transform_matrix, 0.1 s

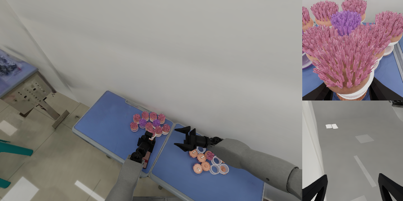R 427 -73 243, 12 97 21, -99 12 -2, 70. L 504 55 34, 78 -40 -48, -46 -89 0, 46. Base. Camera 161 61 972, 56 -1 -83, -1 -100 0
right matrix: 0.049 -0.992 0.116 0.427 0.207 0.123 0.971 -0.073 -0.977 -0.023 0.211 0.243; gripper: 0.070
left matrix: 0.428 -0.455 0.781 0.504 -0.220 -0.890 -0.398 0.055 0.877 -0.001 -0.481 0.034; gripper: 0.046
base: 0.000 0.000 0.000

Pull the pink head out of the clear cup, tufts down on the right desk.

right matrix: 0.049 -0.992 0.114 0.427 0.206 0.122 0.971 -0.073 -0.977 -0.024 0.211 0.243; gripper: 0.071
left matrix: 0.431 -0.454 0.780 0.504 -0.221 -0.891 -0.397 0.057 0.875 -0.002 -0.484 0.033; gripper: 0.039
